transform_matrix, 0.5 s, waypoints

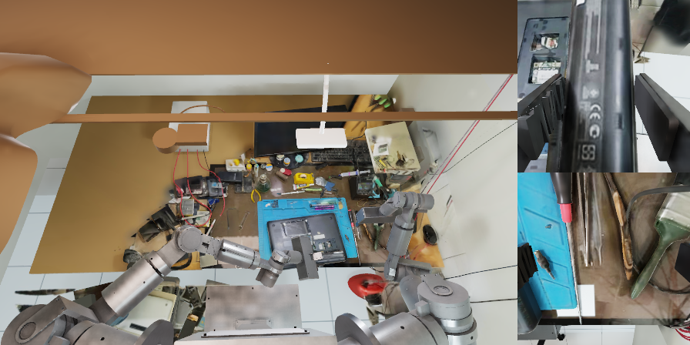R 409 -534 90, -1 -2 -100, 1 -100 2, 96. L 264 -289 77, 8 -65 -75, -99 -11 -1, 46. Camera 69 5 1269, 46 -3 -89, -3 -100 2
right matrix: 1.000 0.007 -0.009 0.409 0.007 -1.000 -0.017 -0.534 -0.009 0.017 -1.000 0.090; gripper: 0.096
left matrix: 0.080 -0.994 0.078 0.264 -0.749 -0.112 -0.653 -0.289 0.657 -0.006 -0.754 0.077; gripper: 0.046

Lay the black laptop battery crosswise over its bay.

left matrix: 0.096 -0.992 0.077 0.265 -0.748 -0.123 -0.652 -0.291 0.657 0.005 -0.754 0.061; gripper: 0.034
